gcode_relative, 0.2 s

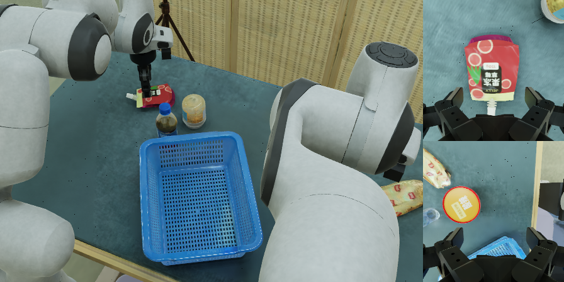R 335 -252 319, 1 1 -100, -100 2 -1, 85. L 661 367 70, 0 1 -100, -86 -51 0, 85. Camera -225 -236 1062, 59 26 -77, 40 -91 0

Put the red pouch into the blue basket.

T2 G91 G1 X0.6 Y0.7 Z-24.0
